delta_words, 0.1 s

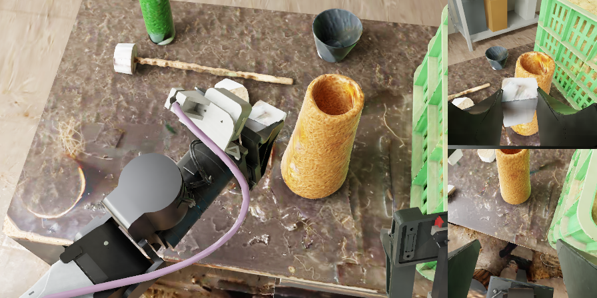R 189 500 152, -13 50 85, 99 0 16, 87. L 32 551 308, 63 -3 78, 78 -7 -63, 32. Camera 868, -3 90 44, 100 3 0

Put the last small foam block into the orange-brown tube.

R right 0 L right 9 up 2 away 7 cw 1 close 32
